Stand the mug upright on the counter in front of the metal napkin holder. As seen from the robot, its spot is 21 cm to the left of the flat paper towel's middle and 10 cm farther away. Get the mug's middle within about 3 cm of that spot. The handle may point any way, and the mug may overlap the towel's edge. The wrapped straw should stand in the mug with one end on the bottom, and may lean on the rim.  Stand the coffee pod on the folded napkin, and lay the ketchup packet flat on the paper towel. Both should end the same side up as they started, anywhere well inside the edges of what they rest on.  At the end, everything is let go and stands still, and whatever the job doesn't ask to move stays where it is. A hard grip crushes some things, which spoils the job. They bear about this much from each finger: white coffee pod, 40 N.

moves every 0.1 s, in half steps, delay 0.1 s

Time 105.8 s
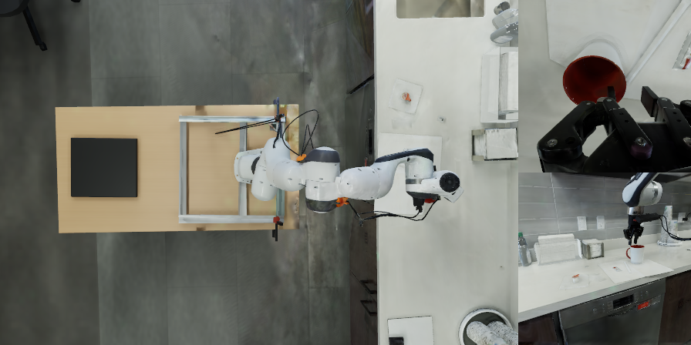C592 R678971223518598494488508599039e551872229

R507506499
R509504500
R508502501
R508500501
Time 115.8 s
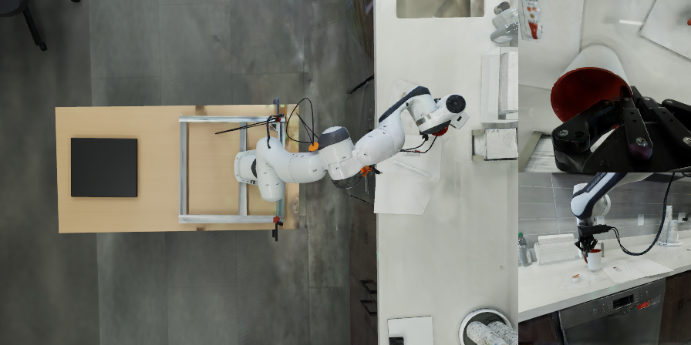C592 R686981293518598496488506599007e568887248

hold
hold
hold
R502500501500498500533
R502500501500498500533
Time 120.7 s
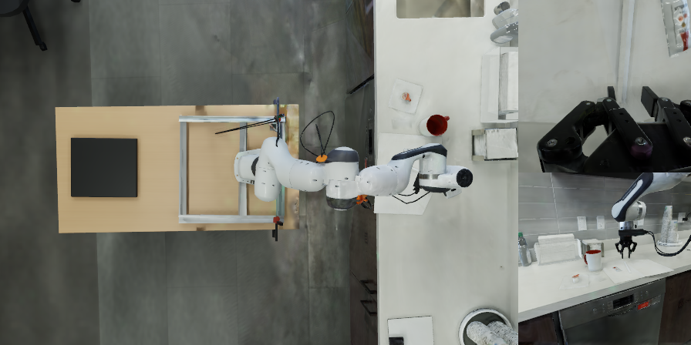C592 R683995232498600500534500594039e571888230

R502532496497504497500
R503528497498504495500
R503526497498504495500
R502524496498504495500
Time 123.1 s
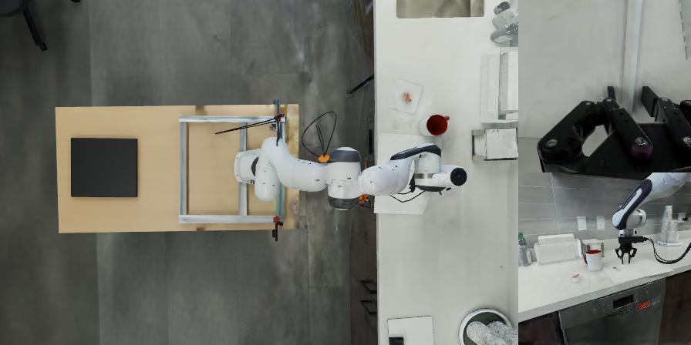C592 R683999231500600499537501593039e573890230

hold
hold
R499502502500500500485
R499502502500500500485
R499502502500500500464
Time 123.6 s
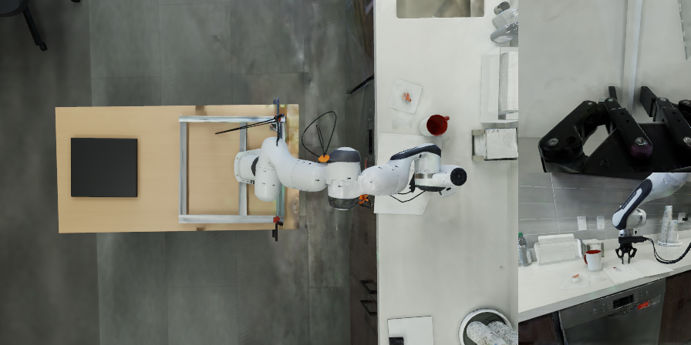C592 R683999231500600499537501593031e573890230

R501500503500500500474
R502500501500500500476
R502500501500500500484
R502500501500500500492
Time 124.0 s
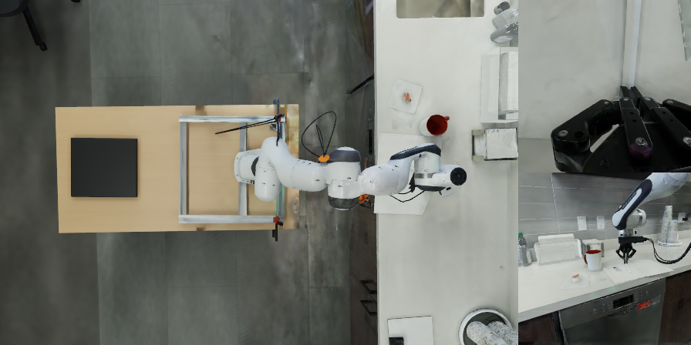C592 R683999231499600499536501593008e572890230

R502500501500500500492
R502500501500500500492
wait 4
R504474502
R506450502499500497492
R509408508495500487492
R510376513490502478492
R507356523487502470492
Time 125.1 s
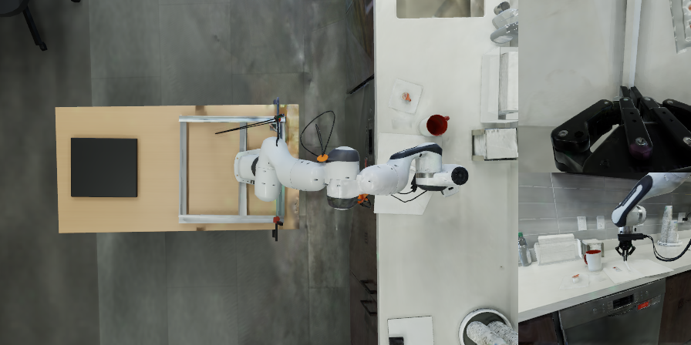C592 R685996232504600498536501593008e570888231

R503350528485502465492
R500356535482504462492
R501364538483504460492
R504372545483504460492
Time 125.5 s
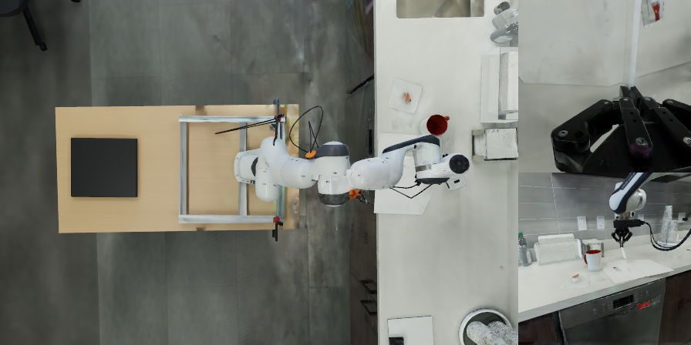C592 R690970237524596488538502592008e559877235

R507378549483502458492
R513384556482502457492
R515390561482502457492
R518402569482504455492
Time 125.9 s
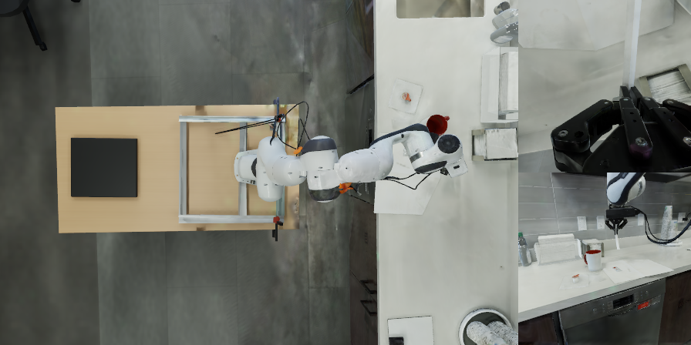C592 R693952245543588479539503592008e551872239

R521410572482504455492
R522426575482502455492
R523438578484502456492
R521456577484502456492
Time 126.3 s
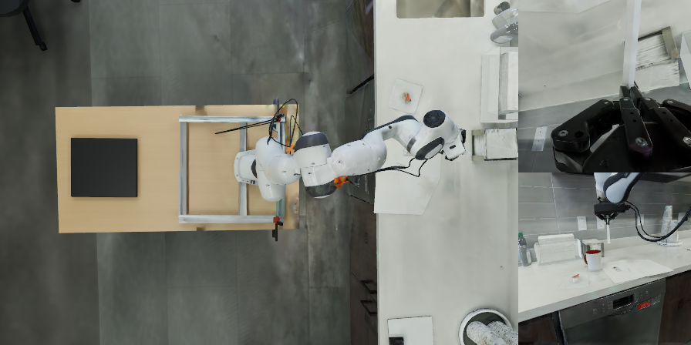C592 R697936258564570468542503591008e546869243

R519472572484502461492
R516486553489502471492
R513500541489502476492
R513508530490504478492
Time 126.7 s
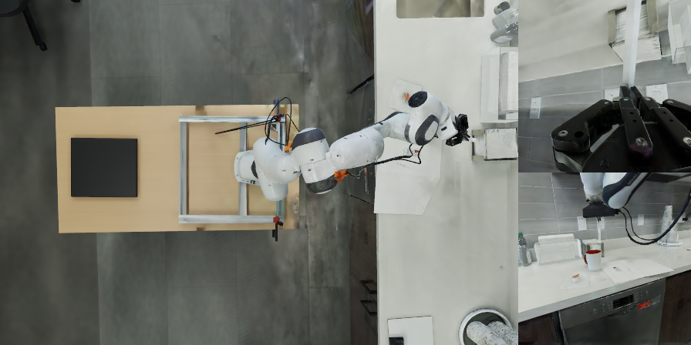C592 R699931269576554464542501591008e545869246

R513512525490504478492
R512516523490506483492
R511514516492504488492
R510512513493504491492
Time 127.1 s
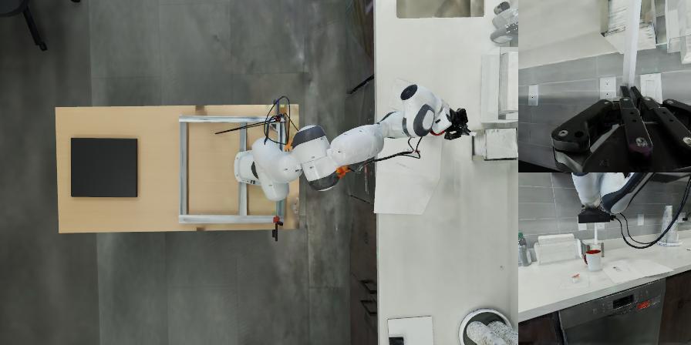C592 R699932274581545462542500591008e546870248

R510510511495504491492
R511512509495504491492
R510514511493504491492
R510514511494504493492
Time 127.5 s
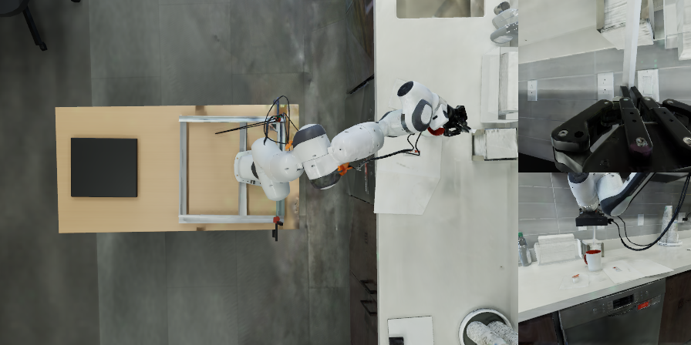C592 R700933276583540461543500590008e547871249

R508514506495504496492
R508510501
R510506498
R511506496
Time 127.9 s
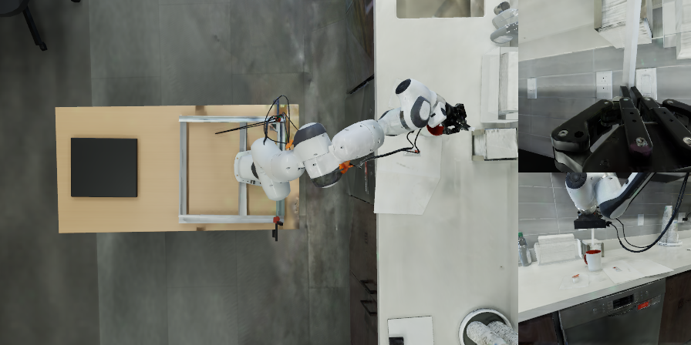C592 R700934277584538460543499590008e547871250

R511506496
R510506498
R509506500
R508502501
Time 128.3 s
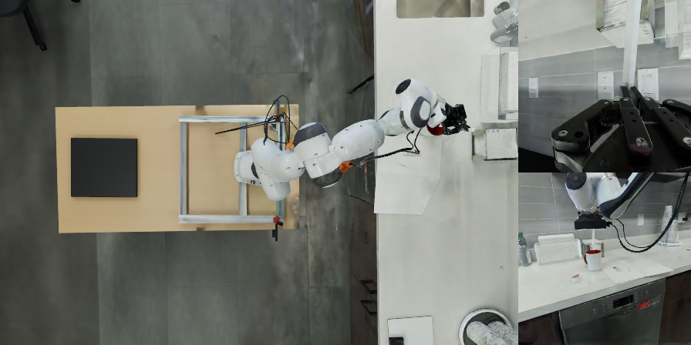C592 R700934277583538459544500590008e548871250

R508500501
R506498501
R504498500
hold
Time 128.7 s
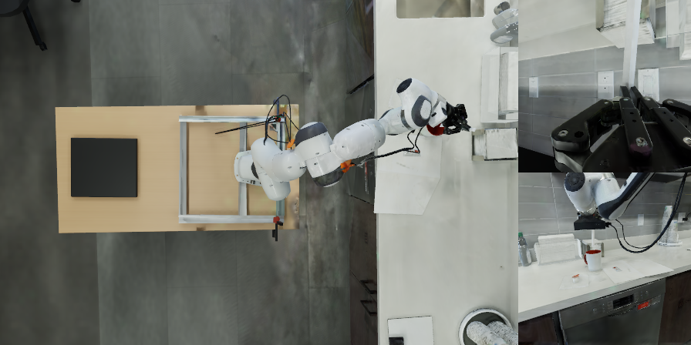C592 R701935277583537459544500590008e549872251

hold
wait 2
R495524502
R492548503
R488578503
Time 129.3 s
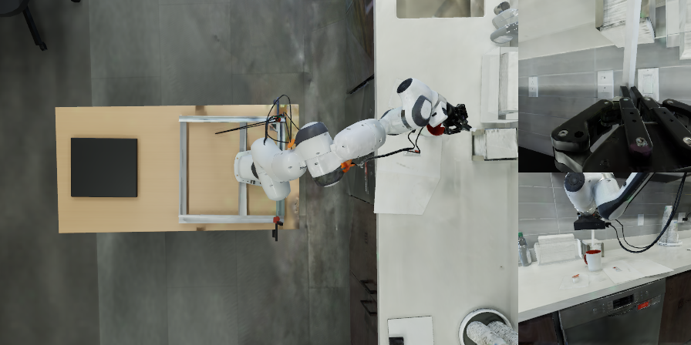C592 R701935277583537459544501590008e549872251

R481598503
R480600502
R478600501
R478596499
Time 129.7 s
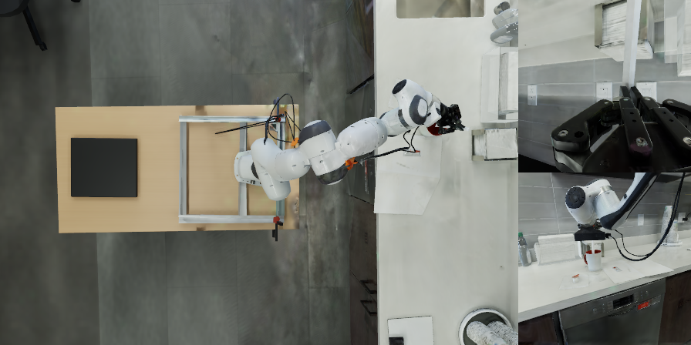C592 R700948278583537459544501590008e553875253

R480586500
R481576498
R484566497
R486550496
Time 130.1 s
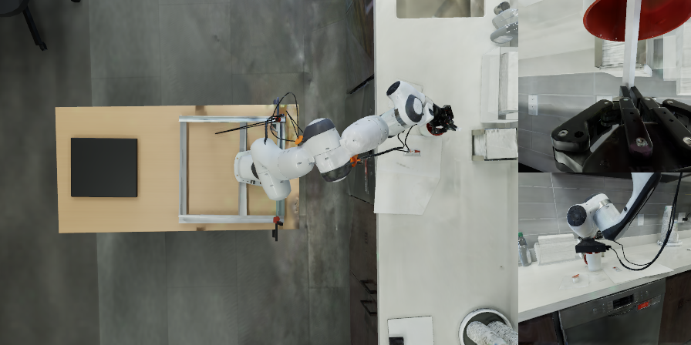C592 R699961279583537459544501590008e556878255

R487538494
R489522495500502500532
R489512495500500500532
R489504495500500500531
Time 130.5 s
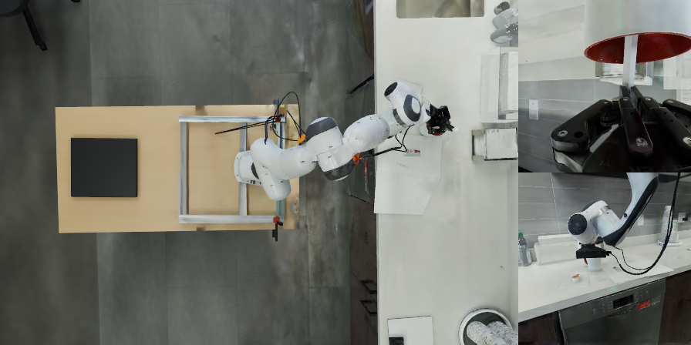C592 R698967279583537459544501590013e558879256

R489502495502500501521
R489502495502502501512
R489502495
R489502495
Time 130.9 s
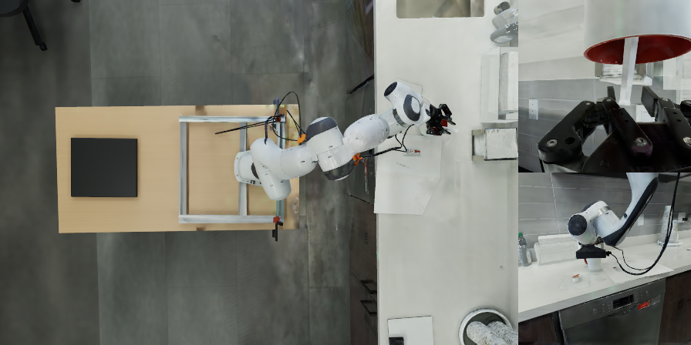C592 R698967279583537459544501590039e558879256

R489502495
R491500496
R493496497
R494494498
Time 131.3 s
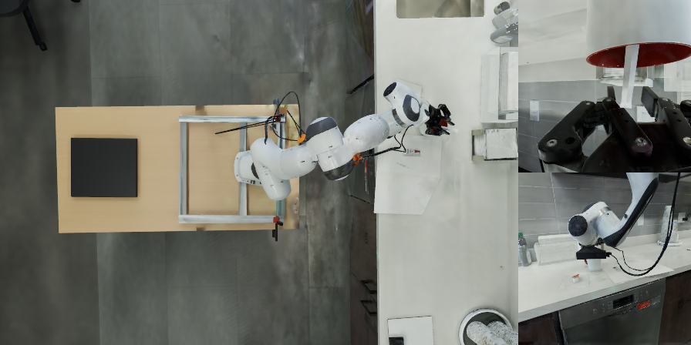C592 R698968279583537459544501590039e558879256

R494494498
R496496498
R476488509500500500508
R456478522500500500508
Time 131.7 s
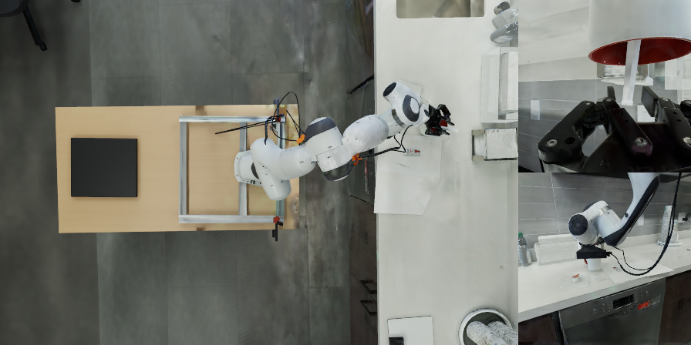C592 R697967278583537459544501590040e557878255

R436460531500500500522
R423446536502500501516
R427436532502500501529
R433430523501500503520
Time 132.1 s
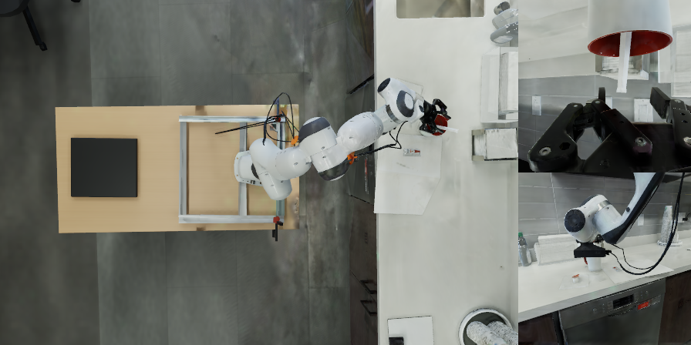C592 R690961283584536459544500590062e552875255

R449440513498500504524
R462452507498500506518
R477474503498500506509
R488490503
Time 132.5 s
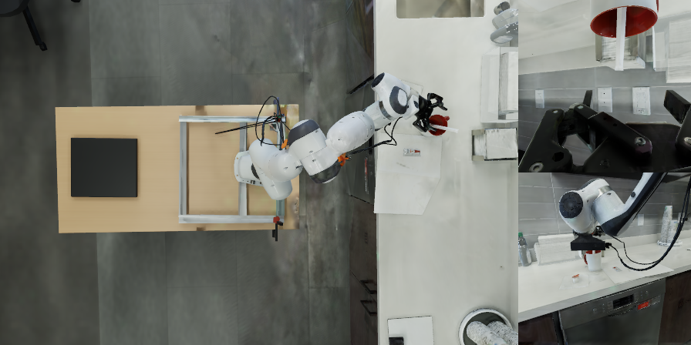C592 R682952286584536460544499590088e544870253

R497500503
R500504504
R500504504
R502504505
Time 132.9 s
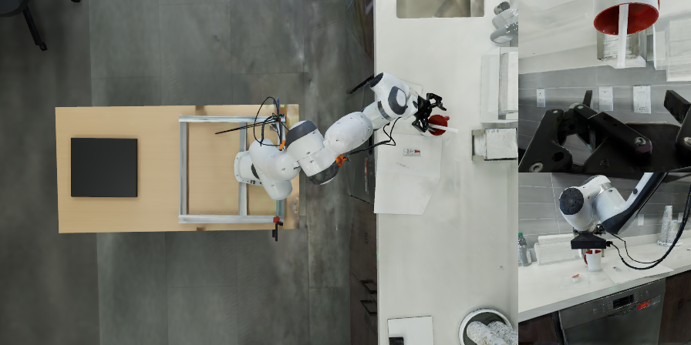C592 R681951285584537459544499590088e542869252

R502502505
R505502504
R506500502
R509500500
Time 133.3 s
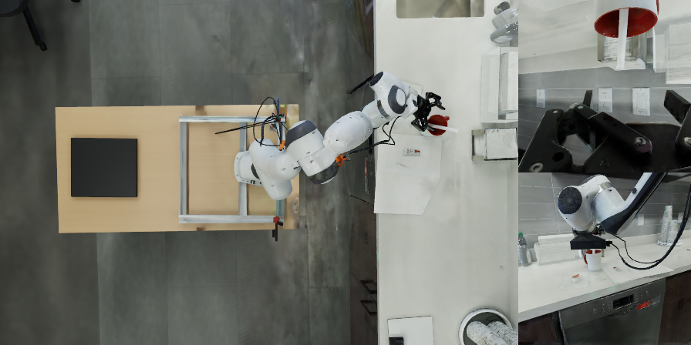C592 R680951286583538459544501590088e542869252

R509500500
R508500501
R506502502
R505504504
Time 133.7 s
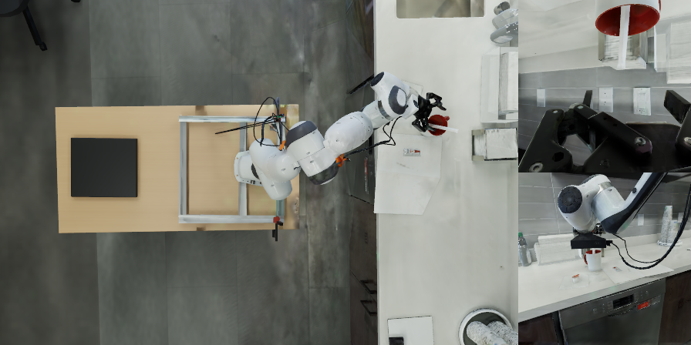C592 R681951285583537459544501590088e542869252

R505504504
R503504503
R503504503
hold
hold
